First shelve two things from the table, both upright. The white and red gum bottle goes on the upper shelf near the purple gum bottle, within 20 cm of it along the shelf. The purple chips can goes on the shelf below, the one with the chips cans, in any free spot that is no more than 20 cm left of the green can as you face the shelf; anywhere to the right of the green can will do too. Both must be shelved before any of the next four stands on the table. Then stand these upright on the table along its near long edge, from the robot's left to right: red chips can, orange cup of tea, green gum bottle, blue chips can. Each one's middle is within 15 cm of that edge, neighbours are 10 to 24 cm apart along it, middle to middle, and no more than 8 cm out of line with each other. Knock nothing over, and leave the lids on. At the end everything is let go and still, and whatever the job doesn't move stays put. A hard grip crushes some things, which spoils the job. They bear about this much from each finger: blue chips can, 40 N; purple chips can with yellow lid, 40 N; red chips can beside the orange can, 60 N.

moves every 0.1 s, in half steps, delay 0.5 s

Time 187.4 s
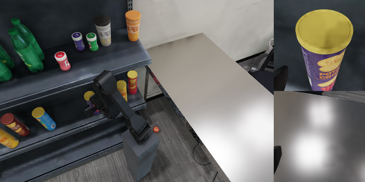C555 R654649286559567545562498422086 L443732398450558565578497562086

L613484575496518498495
L610488582496516498492
L609490583496512498493
L606492572496510498500
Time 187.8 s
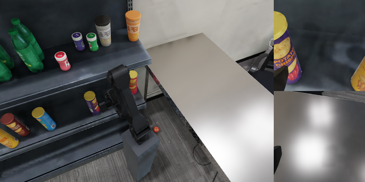C555 R654649286559567545562498422086 L468725403460558571586497551086

L605492561496510498500
L579494540497508500500
L558496526
L526498511
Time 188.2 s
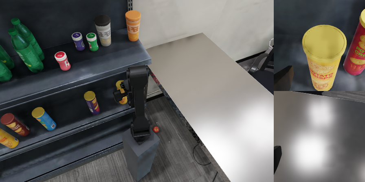C555 R654649286559567545562498422086 L491723418469561573591498541070

L508498504
hold
hold
hold
